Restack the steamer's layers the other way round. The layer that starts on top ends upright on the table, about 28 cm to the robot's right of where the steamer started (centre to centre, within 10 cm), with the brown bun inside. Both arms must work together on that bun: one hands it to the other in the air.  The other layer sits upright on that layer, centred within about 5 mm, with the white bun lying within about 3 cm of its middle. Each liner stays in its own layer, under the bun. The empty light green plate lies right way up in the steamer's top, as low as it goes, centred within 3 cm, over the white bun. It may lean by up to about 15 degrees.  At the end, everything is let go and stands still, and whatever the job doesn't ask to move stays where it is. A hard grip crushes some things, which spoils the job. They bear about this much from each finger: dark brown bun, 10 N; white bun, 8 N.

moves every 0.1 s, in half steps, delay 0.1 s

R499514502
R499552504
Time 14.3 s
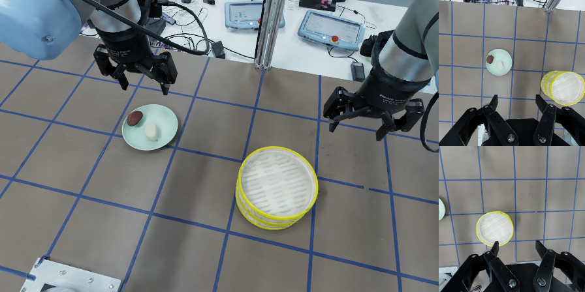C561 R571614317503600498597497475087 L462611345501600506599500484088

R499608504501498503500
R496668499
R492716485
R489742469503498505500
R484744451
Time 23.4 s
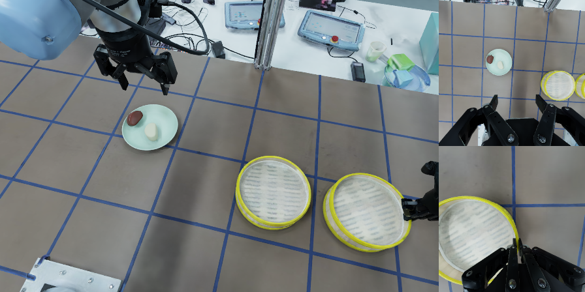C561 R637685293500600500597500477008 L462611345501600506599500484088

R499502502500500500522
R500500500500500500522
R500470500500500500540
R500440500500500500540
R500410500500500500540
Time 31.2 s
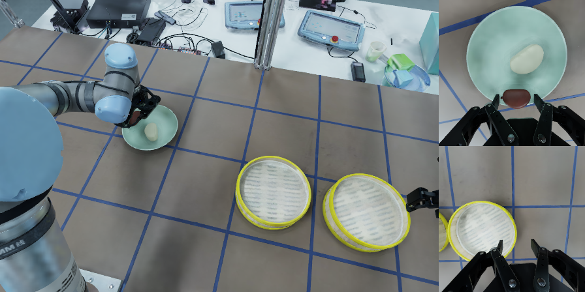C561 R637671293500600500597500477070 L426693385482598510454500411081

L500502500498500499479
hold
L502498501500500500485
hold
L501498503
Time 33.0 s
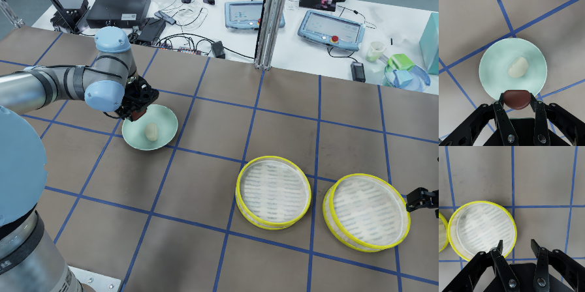C561 R637671293500600500597500477070 L432682383491599507437500422060

hold
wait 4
L517490493498514493500
L532478485496528486500
L549468478493542481500
L559460473493552477500
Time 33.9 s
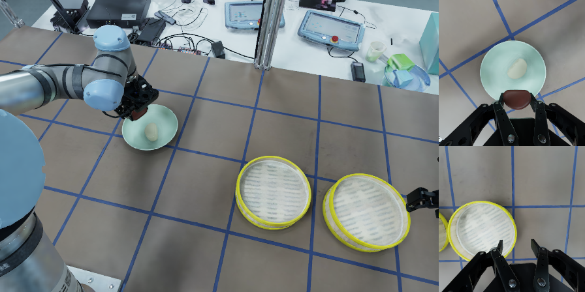C561 R637671293500600500597500477070 L435680382494600506432501427060

L562458469493556475500
L567454469494558473500
L567454469496560472500
L567452469497560470500
L569452469501560471500
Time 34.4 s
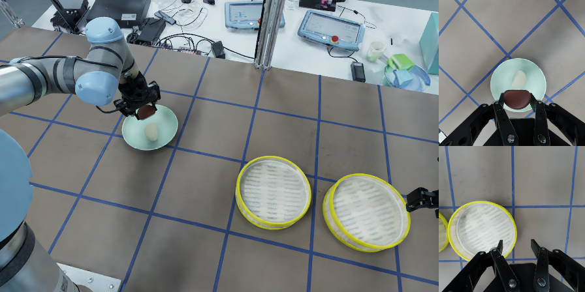C561 R637671293500600500597500477070 L445673377509600503414509450060

L569452469501558469500
L569452469503558470500
L569450469506558468500
L569450469508558469500
L569450469510558468500
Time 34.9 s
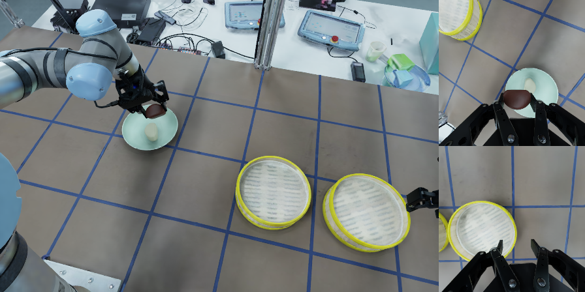C561 R637671293500600500597500477070 L455666372525597499405524478060

L569450467513556466500
L569450467515556467500
L569450467515554467500
L567452467517554466500
L569452467519554466500
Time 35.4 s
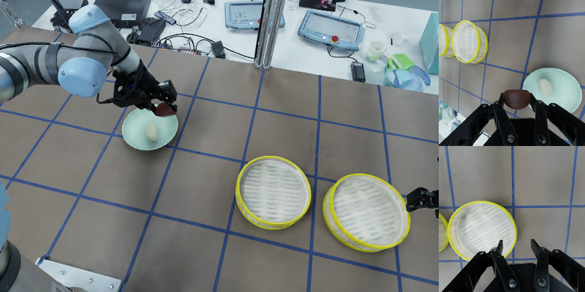C561 R637671293500600500597500477070 L465658368540591495409541508060

L569452467520554464500
L569452467522552465500
L569452467524552466500
L570452465526550464500
L570452465526548464500
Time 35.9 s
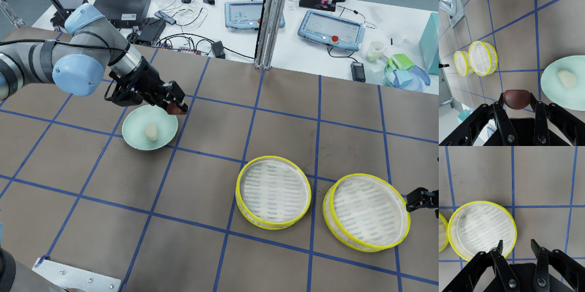C561 R637671293500600500597500477070 L475651363554584492424553537060

L570452465529548463500
L569452467530546464500
L569452467531546462500
L569452467533544462500
L569450467533544462500
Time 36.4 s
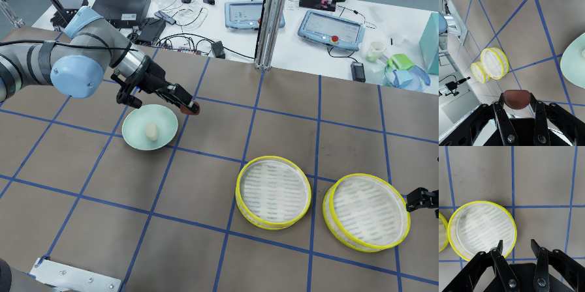C561 R637671293500600500597500477070 L486644358567573489447558562060

L569450467535542463500
L569450467537540462500
L569450467537538462500
L569452467539538462500
L567452467540536460500
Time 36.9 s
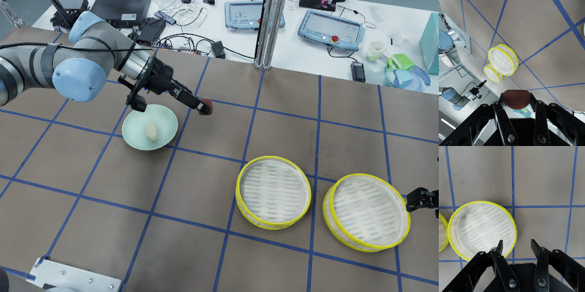C561 R637671293500600500597500477070 L496636354578561486473552581060

L567452467540536460500
L567450467540534460500
L567450467542532461500
L569450467542532459500
L569450467542530459500
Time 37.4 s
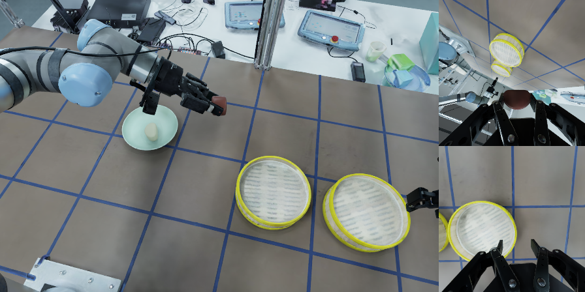C561 R637671293500600500597500477070 L506629349586548483498536593060

L569450467544528460500
L567454469542526459500
L564456470542524461500
L557462472539520464500
L552466475534518467500
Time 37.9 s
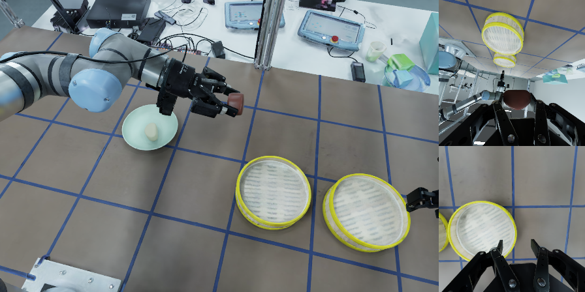C561 R637671293500600500597500477070 L516621344592533480517513598060

L537476482524512476500
L525486489516508484500
L513494493507504492500
L507498498
hold
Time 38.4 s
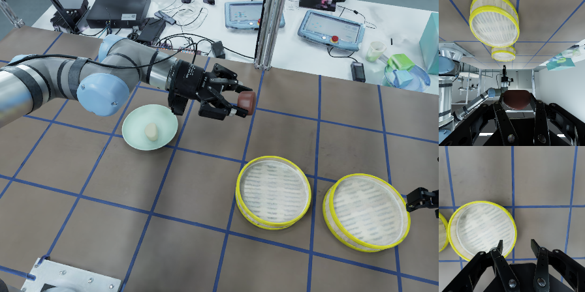C561 R637671293500600500597500477070 L521618342594526478523500597060

hold
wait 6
R492498506501500503500
R472498521506498508500
R439494546511496518500
R397490574516494530500
